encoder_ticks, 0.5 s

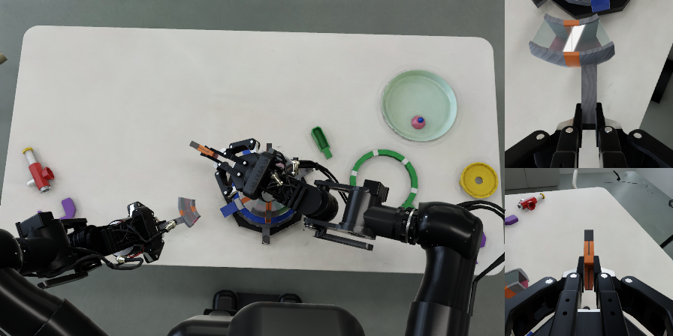R joints 80 -11 -8 85 -99 4 -13, 407 122 221, 44 77 -47, 90 -41 16, 12. L joints -100 53 61 -116 105 -1 5, 263 239 113, 26 -34 -90, -91 -39 -11, 15. Camera 140 29 1358, 21 1 -98, 5 -100 0
2956,1926,1953,3020,920,2090,1897,12,914,2647,2741,733,3247,2032,2107,15

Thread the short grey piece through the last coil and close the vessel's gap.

2902,2013,1924,3015,891,2068,1831,0,914,2647,2741,733,3247,2032,2107,0
